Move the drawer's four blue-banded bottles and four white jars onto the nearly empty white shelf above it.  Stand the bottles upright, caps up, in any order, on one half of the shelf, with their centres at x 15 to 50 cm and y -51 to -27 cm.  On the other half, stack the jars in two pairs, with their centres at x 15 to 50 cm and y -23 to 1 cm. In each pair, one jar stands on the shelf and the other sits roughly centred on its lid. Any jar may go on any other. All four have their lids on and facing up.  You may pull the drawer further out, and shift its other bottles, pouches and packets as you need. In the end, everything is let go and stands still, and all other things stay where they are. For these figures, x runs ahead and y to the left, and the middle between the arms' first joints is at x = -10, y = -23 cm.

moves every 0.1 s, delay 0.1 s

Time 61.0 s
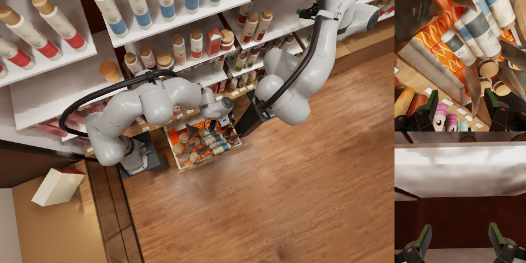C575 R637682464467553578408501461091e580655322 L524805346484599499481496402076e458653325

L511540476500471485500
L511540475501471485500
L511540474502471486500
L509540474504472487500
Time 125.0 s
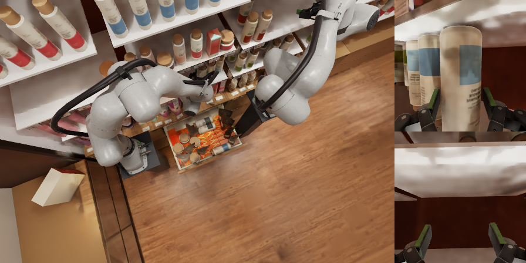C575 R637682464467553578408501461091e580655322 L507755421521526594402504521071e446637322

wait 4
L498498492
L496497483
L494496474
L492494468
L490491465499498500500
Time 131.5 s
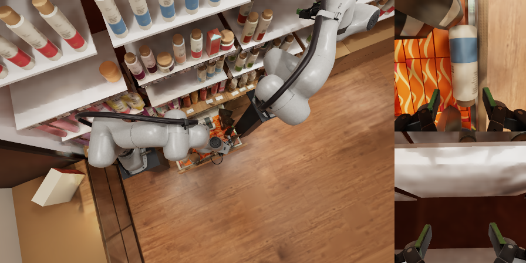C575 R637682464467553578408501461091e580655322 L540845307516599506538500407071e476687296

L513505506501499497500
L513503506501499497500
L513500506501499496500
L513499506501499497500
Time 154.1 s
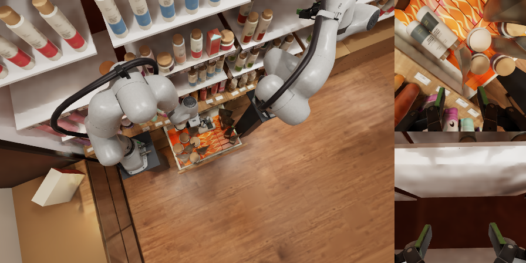C575 R637682464467553578408501461091e580655322 L489801345499600499462499407056e445637321

L502511500
L502512501501498500500
L502512501
L501512500
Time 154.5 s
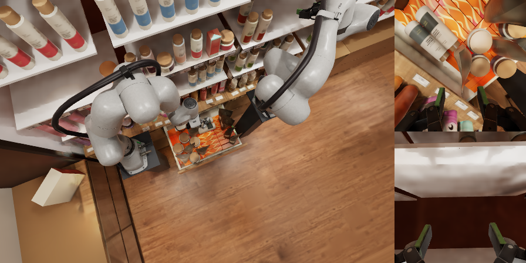C575 R637682464467553578408501461091e580655322 L490803344499600499463499407056e447639322

L501509500
L501506500
L501504500
L501502500
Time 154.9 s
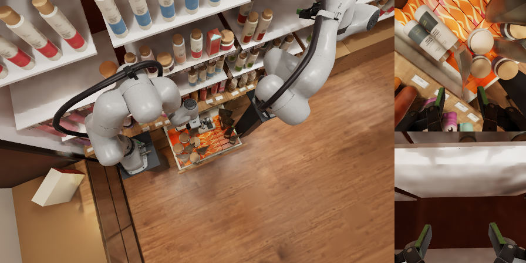C575 R637682464467553578408501461091e580655322 L490806345499600499463499407056e449640323

hold
hold
hold
hold
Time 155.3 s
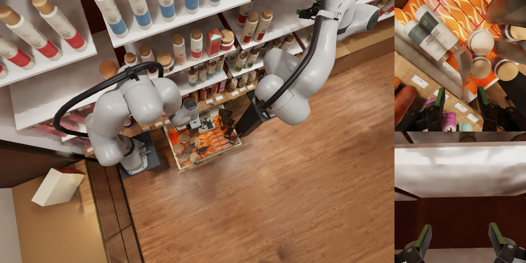C575 R637682464467553578408501461091e580655322 L490806344499600499465499406056e449641322

hold
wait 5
L502510500500499500500
L505520499501497500500
L504520499
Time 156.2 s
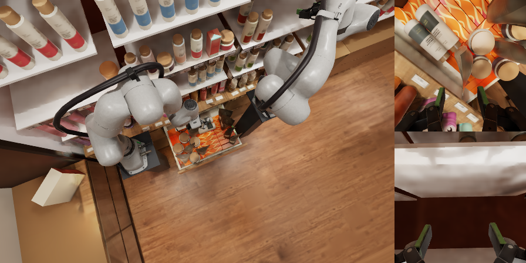C575 R637682464467553578408501461091e580655322 L490807345499600500465500406056e450642322

L504524498
L503524499
L503522499
L503519500
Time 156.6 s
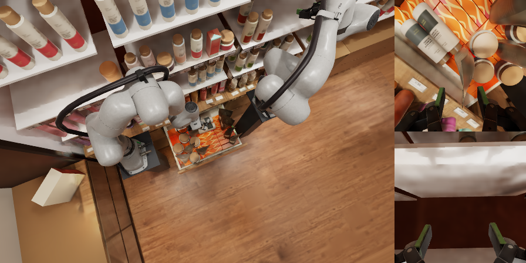C575 R637682464467553578408501461091e580655322 L490813344499600500466500406056e454647323

L503515499
L503512499
L502510499
L502510498
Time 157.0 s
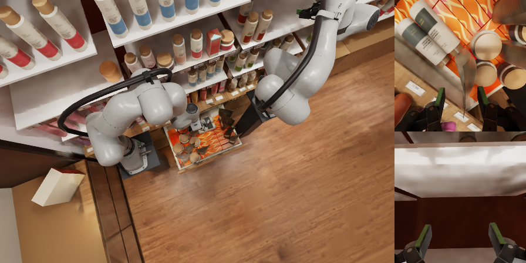C575 R637682464467553578408501461091e580655322 L491818345499600501466500406056e457651324

L502510498
L502509498
L502506498
L502503498
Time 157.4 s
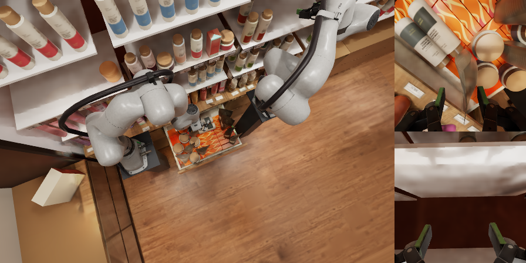C575 R637682464467553578408501461091e580655322 L491821345499600501466500406056e458654325

L502501498
L502500497
L501499497
L501500497
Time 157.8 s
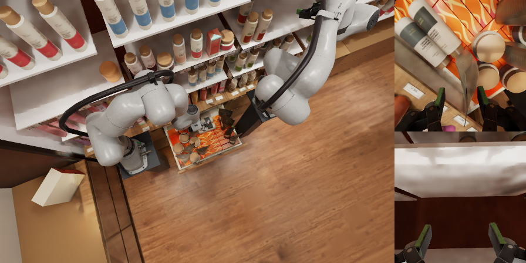C575 R637682464467553578408501461091e580655322 L491821345499600501467501406056e459654325

L500500498499500500460
L500500498499500500460
L500500499499500500460
L499500499499500500461
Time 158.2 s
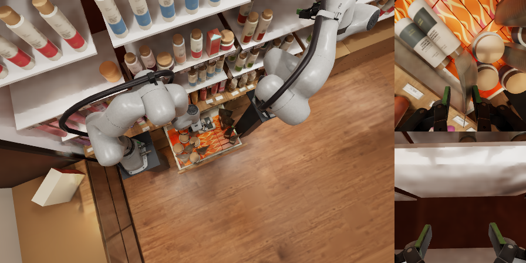C575 R637682464467553578408501461091e580655322 L491821344499600501467500405031e459654325

L499500500499500500477
L499499501500500500484
L498499502500500500486
L499499501500500500486
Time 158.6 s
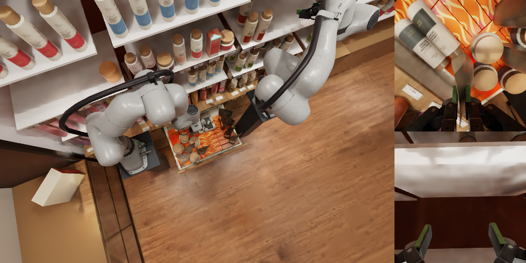C575 R637682464467553578408501461091e580655322 L491821344499600500467500406014e458654326

L499499501500500500486
hold
hold
hold
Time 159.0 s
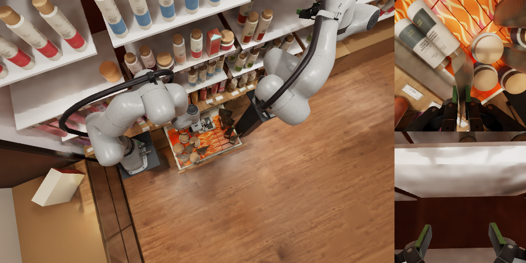C575 R637682464467553578408501461091e580655322 L491821344499600500467500405013e458654326

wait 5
L499494501
L499489501
L499484501
L499479500
L499474500
L499469499
L499467498
L500466498
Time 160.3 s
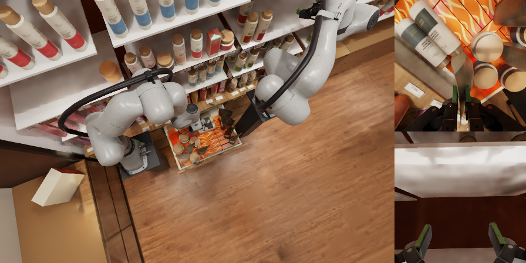C575 R637682464467553578408501461091e580655322 L491819345499600500467500406013e457652325

L500466498
L501466498500498500490
L503467499501497499490
L505468499501497499490
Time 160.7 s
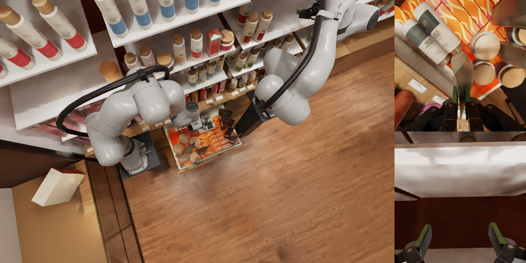C575 R637682464467553578408501461091e580655322 L492813345499600500468500405013e454647324

L510469500502496499490
L515470500502494499490
L527470497503490498490
L536472494503486498490
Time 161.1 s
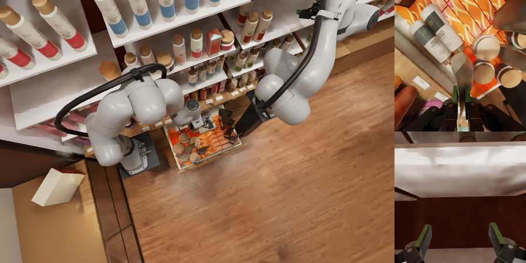C575 R637682464467553578408501461091e580655322 L494807346500600501472501404013e452643322

L544478486502483499490
L548485479501481500490
L546490477500481500490
L544497473499481500490
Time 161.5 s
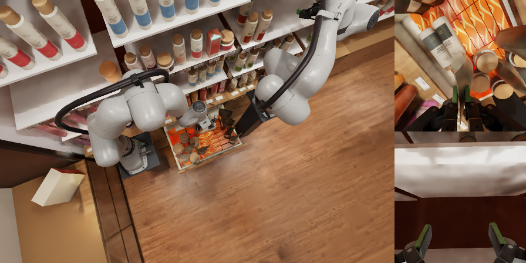C575 R637682464467553578408501461091e580655322 L504803343501600503488503401013e453642316

L543503472499481500490
L543509471499481500490
L534510478499486500490
L535513477499486500490
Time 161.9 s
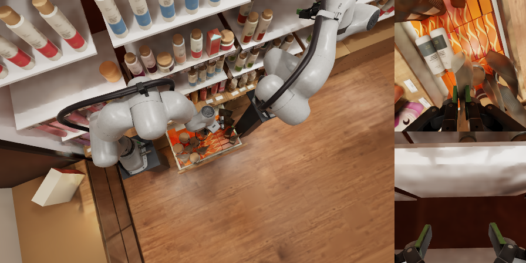C575 R637682464467553578408501461091e580655322 L515802335500600502505502400013e456643310

L536514475499486501490
L540514471498484501490
L536512474499487500490
L538514472499487500490
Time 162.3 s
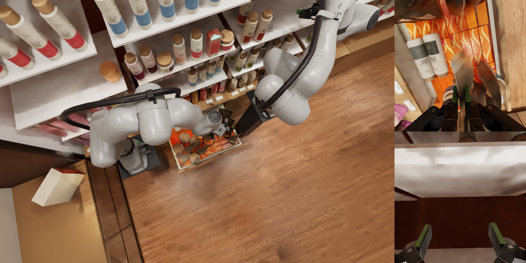C575 R637682464467553578408501461091e580655322 L523806328500600501519501402013e461648306

L537517471499486500490
L536517471499486500490
L533520473499488500490
L529521477499490500490
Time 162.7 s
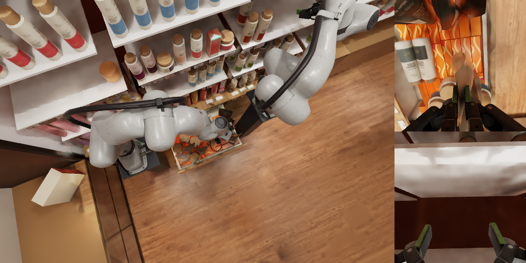C575 R637682464467553578408501461091e580655322 L531809321499600501531501405013e465653301

L522517483499493500490
L517517489499495500490
L513516492499496500490
L511514493499497500490
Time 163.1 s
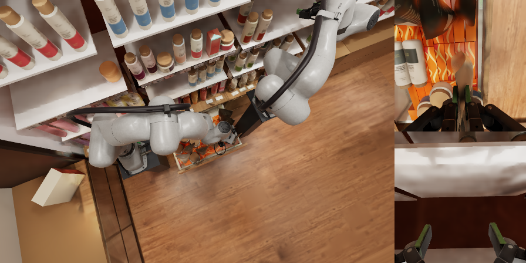C575 R637682464467553578408501461091e580655322 L535815317499600500536501407013e468659299

L510511493
L509510492
L509509492
L509510492
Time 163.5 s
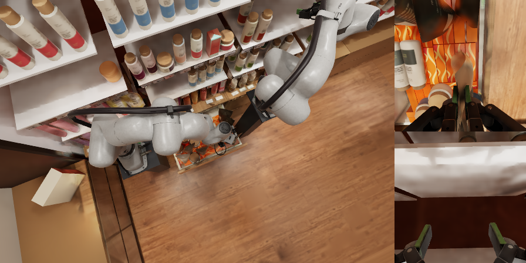C575 R637682464467553578408501461091e580655322 L536818317499600501537501407013e469662299

L509511492
L509510492
L510508492
L510505492
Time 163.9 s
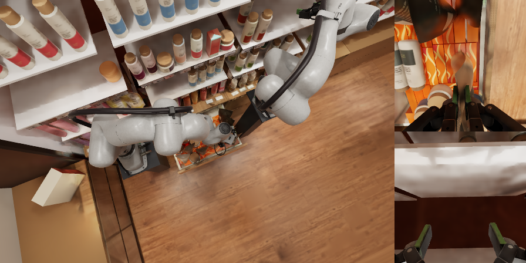C575 R637682464467553578408501461091e580655322 L536820317498600501537501407013e470664299

L509504492
L508504492
L508504492
L508504492
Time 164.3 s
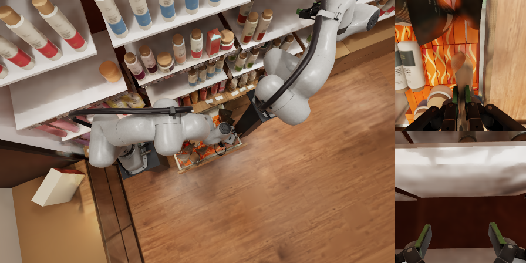C575 R637682464467553578408501461091e580655322 L536821317498600501537501407013e470664299

L507504492499498499537
L505504492499499500537
L502504493500500500537
L500503496500500501526
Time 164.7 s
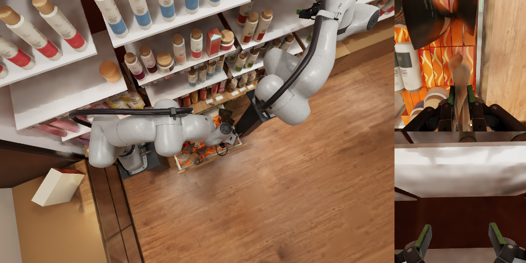C575 R637682464467553578408501461091e580655322 L538821315500600500539500408030e471665299

L498502500500500501514
L498499504
L498498504
L498497504
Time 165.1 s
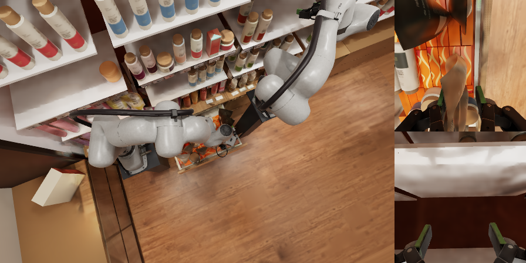C575 R637682464467553578408501461091e580655322 L538822314499600499538500408050e471666298

L498498503
L498498502
L499498501
L499497500
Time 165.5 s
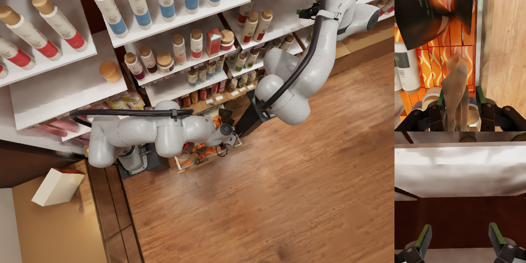C575 R637682464467553578408501461091e580655322 L538822315499600500539500408050e471666298

L499497500
L499498500
L499498500
L499498500
L499498500
L499498499
L499498499
L499498499
L499498499
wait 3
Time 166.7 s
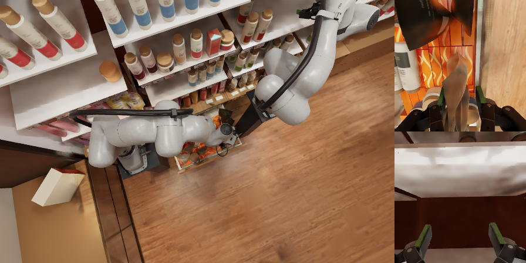C575 R637682464467553578408501461091e580655322 L538822315499600499539500408050e471666298

hold
hold
L498491500
L498482500
L495472499499500501500
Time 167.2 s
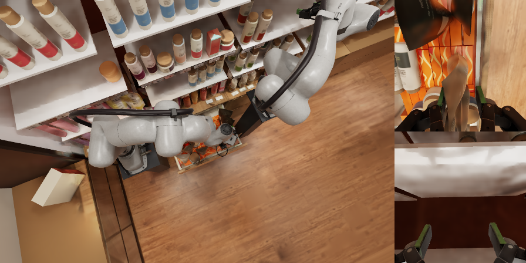C575 R637682464467553578408501461091e580655322 L538821315499600500538500408050e470665298

L492466499499500502500
L480464502497500506500
L469466505495501510500
L459476511494501512500
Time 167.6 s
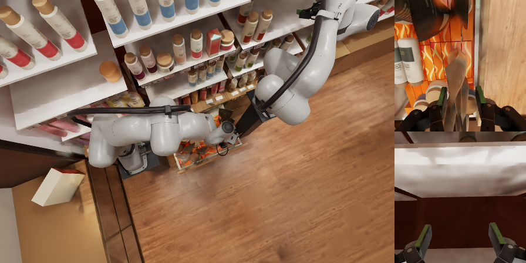C575 R637682464467553578408501461091e580655322 L536813315495600498538500407050e468659299

L455486516494502513500
L454494518494503513500
L454501518494503513540
L456505518494503512540
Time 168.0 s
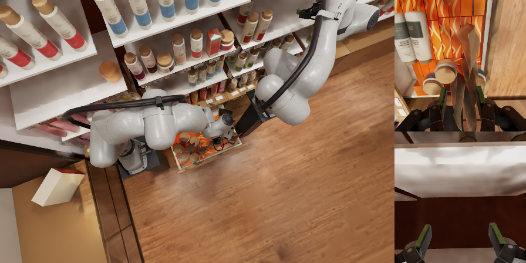C575 R637682464467553578408501461091e580655322 L522808320480598492538500407050e464652304

L458507518494503512540
L472506512495503508527
L474509513495503508514
L472512513495503508500
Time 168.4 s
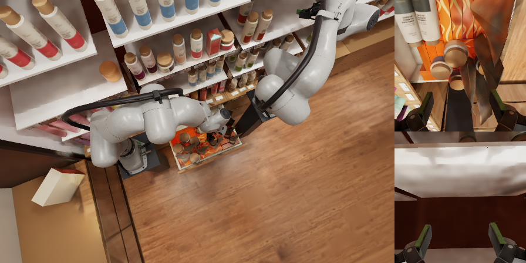C575 R637682464467553578408501461091e580655322 L509808325468594487537500407090e463652309

L466516516494503510500
L476517513496503507500
L475522515496503508500
L474526514495503509500
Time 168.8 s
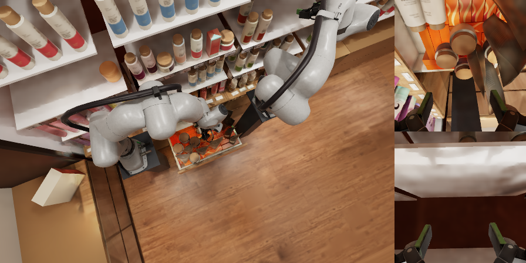C575 R637682464467553578408501461091e580655322 L499809329458589484536500407090e463653312

L469529516495504511500
L480527514496503507500
L482532514496503507500
L481536513496503508500
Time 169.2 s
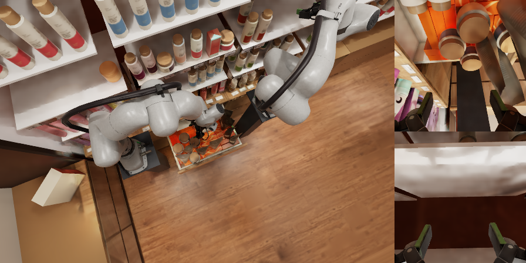C575 R637682464467553578408501461091e580655322 L488813331449584481535499406090e464657316

L476540513496504510500
L484535511497504507500
L486541507497504507500
L488543504497503507500
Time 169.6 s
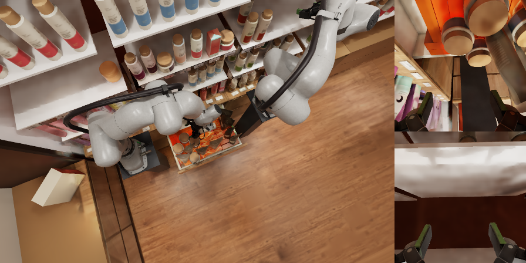C575 R637682464467553578408501461091e580655322 L479820333442578479534499406090e466664319

L489544502497503507500
L492544500498503505500
L496542499499503504500
L499537498499503503500
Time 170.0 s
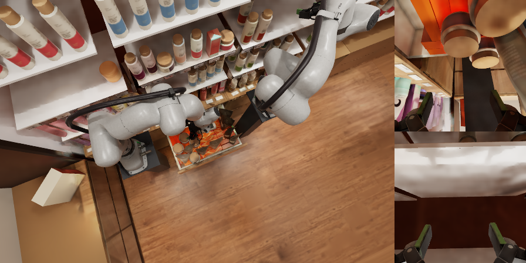C575 R637682464467553578408501461091e580655322 L474828332436573478532500405090e469672320

L502532498499502502500
L505525499
L505523500
L505522500
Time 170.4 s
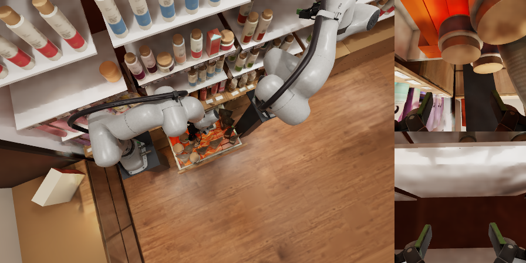C575 R637682464467553578408501461091e580655322 L472834332434572478531500405090e470679320

L504522500
L504523500
L503524500
L504523500
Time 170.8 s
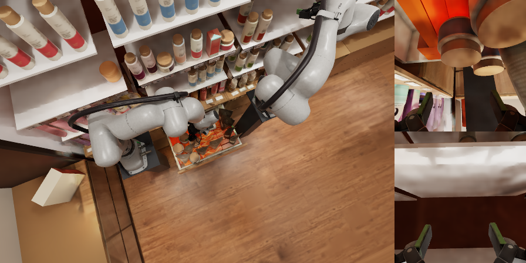C575 R637682464467553578408501461091e580655322 L472836331433571478531500405090e470680320

L505521500
L506519500
L506517501
L506516501
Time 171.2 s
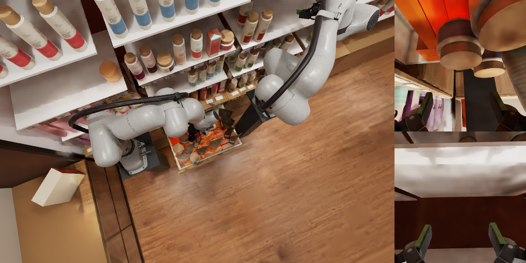C575 R637682464467553578408501461091e580655322 L471838331433571478531500405090e471682320

L505515501
L503512500
L502507500
L501502500
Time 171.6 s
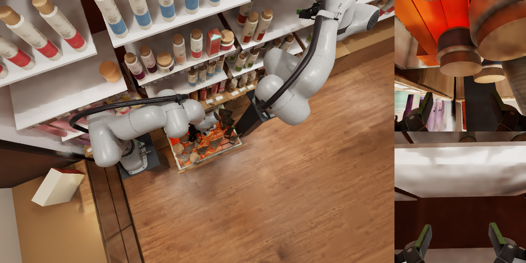C575 R637682464467553578408501461091e580655322 L472842331433571479530500405090e471686321

L501498500
L501496500
L500496500
L499496500
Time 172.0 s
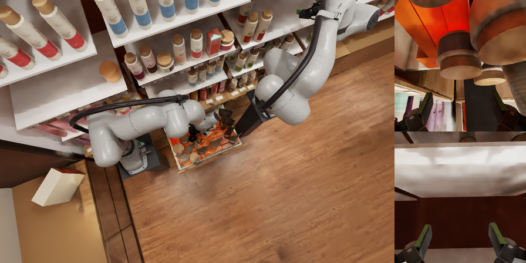C575 R637682464467553578408501461091e580655322 L473842331434572479530500405090e471687321

L499496500
L499496500
L499496500
L499496500
L499496500
L496505498
L493513497
L493515497
L492521497
L493524497
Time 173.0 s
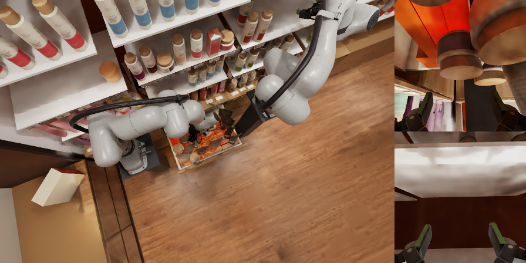C575 R637682464467553578408501461091e580655322 L472843331434572479530500405090e471687321

L494525497
L496523497
L498522498
L500522499
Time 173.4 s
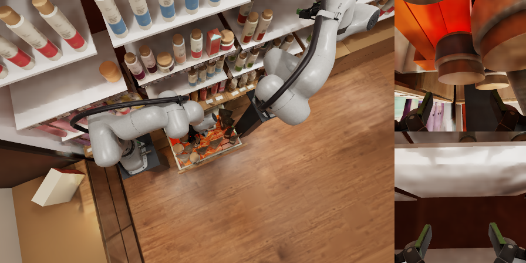C575 R637682464467553578408501461091e580655322 L470846331434572479530500405090e471689321

L500522499
L500523499
L500522499
L501519500
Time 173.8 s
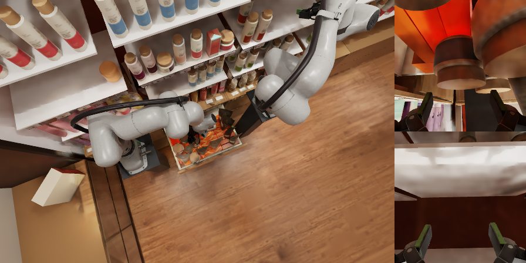C575 R637682464467553578408501461091e580655322 L469849330434572479530500405090e471691321

L501517500
L502514500
L502513500
L502513500
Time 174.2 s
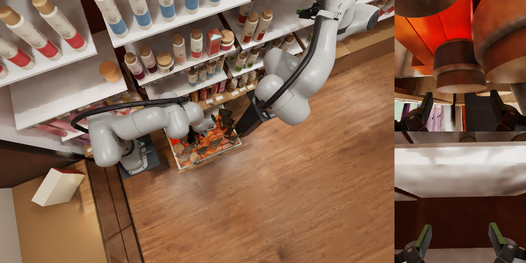C575 R637682464467553578408501461091e580655322 L469850330434572479531500405090e471693321

L501513500
L500512500
L500509500
L500505501500500501460
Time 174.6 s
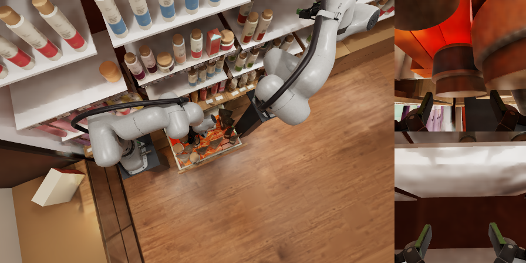C575 R637682464467553578408501461091e580655322 L469853330434572479530500405090e471695322

L501501501501500501460
L501498501500500501460
L500496500500500501460
L499496500500500501460
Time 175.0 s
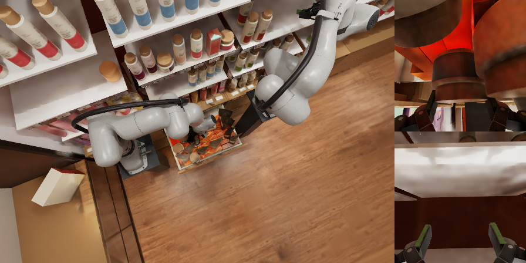C575 R637682464467553578408501461091e580655322 L470854330434572479530500405076e471697322

L499496500500500501460
L499496500
L499497500
L499497500
L499497500
L499497500
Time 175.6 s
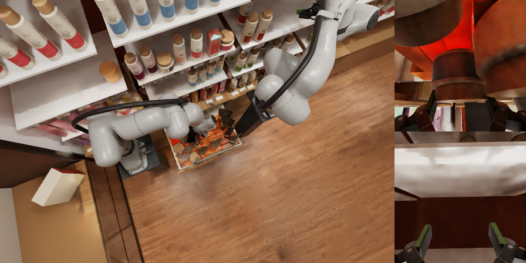C575 R637682464467553578408501461091e580655322 L470854330433571479531500405076e471697322

L500498500
L500498500
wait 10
L496489503
L493480505
L488470508
L483461511
